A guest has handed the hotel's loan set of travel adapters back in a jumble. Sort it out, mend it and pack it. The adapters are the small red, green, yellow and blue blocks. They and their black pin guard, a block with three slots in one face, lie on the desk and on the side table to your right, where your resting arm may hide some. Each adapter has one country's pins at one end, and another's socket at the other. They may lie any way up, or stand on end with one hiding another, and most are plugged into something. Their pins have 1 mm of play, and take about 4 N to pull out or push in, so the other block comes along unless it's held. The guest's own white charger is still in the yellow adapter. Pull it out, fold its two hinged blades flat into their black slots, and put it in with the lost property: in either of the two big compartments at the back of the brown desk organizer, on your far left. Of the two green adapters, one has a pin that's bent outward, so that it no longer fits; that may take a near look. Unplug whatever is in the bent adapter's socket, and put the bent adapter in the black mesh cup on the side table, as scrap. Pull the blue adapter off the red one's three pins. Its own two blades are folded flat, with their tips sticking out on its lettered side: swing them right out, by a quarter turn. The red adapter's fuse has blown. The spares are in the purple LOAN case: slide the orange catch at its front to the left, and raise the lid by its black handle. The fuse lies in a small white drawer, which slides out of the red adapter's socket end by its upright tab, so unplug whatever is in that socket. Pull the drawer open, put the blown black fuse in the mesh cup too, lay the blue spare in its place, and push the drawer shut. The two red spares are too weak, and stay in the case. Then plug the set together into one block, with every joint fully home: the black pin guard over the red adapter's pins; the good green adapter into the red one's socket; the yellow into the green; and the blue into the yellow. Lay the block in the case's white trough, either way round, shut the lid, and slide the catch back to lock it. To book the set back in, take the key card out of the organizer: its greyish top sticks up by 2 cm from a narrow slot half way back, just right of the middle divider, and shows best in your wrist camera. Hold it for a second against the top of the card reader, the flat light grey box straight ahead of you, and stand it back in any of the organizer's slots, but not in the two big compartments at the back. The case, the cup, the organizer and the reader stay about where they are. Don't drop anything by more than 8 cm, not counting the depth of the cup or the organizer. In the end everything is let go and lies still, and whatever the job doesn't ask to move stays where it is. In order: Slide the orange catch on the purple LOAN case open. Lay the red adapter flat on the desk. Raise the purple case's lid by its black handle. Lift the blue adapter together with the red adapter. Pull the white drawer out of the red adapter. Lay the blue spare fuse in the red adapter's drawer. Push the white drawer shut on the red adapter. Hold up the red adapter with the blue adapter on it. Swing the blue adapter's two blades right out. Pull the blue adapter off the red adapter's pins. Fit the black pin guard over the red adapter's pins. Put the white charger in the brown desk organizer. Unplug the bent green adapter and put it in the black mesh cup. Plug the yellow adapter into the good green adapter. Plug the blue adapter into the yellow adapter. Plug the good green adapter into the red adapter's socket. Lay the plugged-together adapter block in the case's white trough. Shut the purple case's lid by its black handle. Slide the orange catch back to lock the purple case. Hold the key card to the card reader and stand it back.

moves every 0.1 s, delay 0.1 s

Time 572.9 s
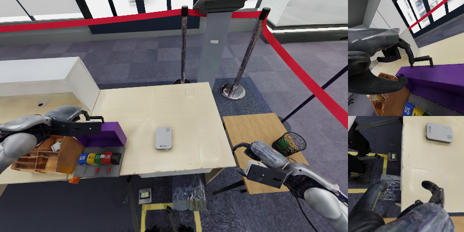C555 R554616286442581509492483598060e613587204 L406608319499599511503511401038e379568231

L501496520
L501495520
L503495517
L503495514
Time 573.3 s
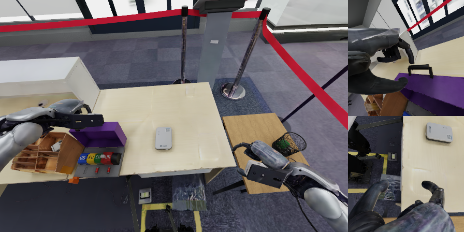C555 R554616286442581509492483598060e613587204 L406608326500599511502511401038e382566236

L502496512502500500500
L501497510
L502498508
L502497507
